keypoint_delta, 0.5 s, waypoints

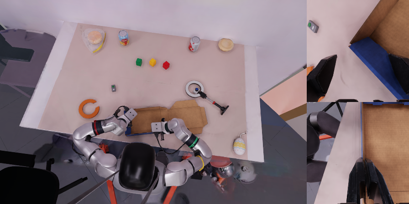R 20 1017 211, -64 76 -7, -11 -1 99, 3. L -149 1010 305, 1 79 62, 68 45 -59, 82. Camera 1057, 1 93 36, 100 -2 0

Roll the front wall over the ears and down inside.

R500500500500500504501500495 L499514484507469543494508484
